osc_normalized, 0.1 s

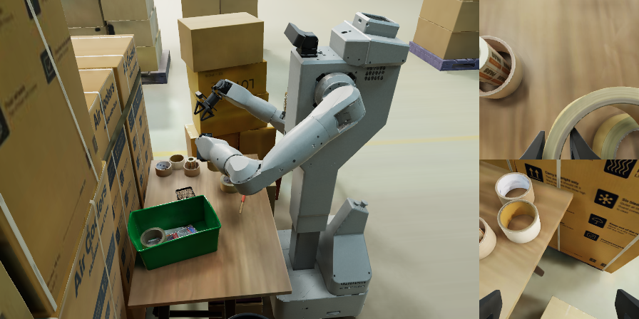R 526 -485 221, 70 31 -65, 41 -91 0, 79. L 488 -162 146, -6 -58 -81, -100 9 0, 18. Camera 502 1334 1161, -9 -82 -56, -99 11 0

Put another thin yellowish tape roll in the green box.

[0.000, 0.000, 0.000, 0.000, 0.000, 0.000, -0.78, 0.035, 0.078, 0.030, 0.003, -0.005, -0.017, 1.00]
